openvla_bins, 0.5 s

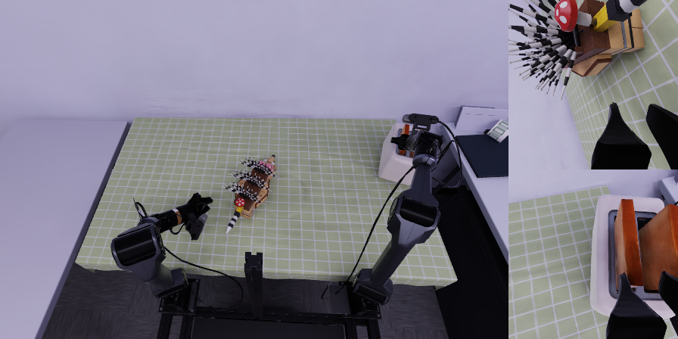R 568 -94 1026, 29 -5 95, 94 19 -28, 35. L -171 129 1032, 65 -21 73, -34 78 53, 31. Camera 1016, -2 -57 -82

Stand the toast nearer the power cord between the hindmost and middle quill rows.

129 127 140 129 127 131 86 128 128 128 128 128 128 81
